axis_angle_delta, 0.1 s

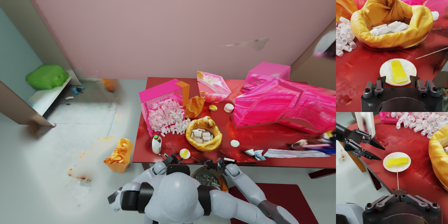R 321 -259 77, 43 61 -67, 78 -63 -8, 1. L 380 -93 53, 55 -63 -55, -76 -65 0, 55. Camera -79 45 1294, 62 0 -78, 2 -100 2

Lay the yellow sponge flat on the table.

right position: 0.3 -1.1 1.2; rotation: 0.16 -0.77 -0.61 3.4; gripper: 0.0
left position: 1.1 -1.5 -1.0; rotation: 0.21 -0.97 -0.15 0.1; gripper: 5.4
